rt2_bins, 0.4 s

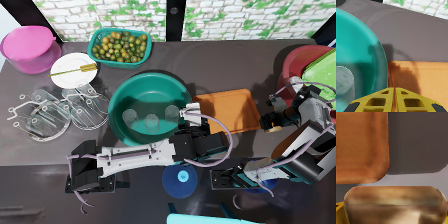R 226 -492 73, 7 -1 -100, 14 -99 2, 74. L 224 -123 215, 89 -13 -43, -1 -96 27, 0. Camera -24 -17 823, 39 -1 -92, -3 -100 0

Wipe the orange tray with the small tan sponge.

0 108 100 127 129 128 129 164 142 162 136 117 132 153 255
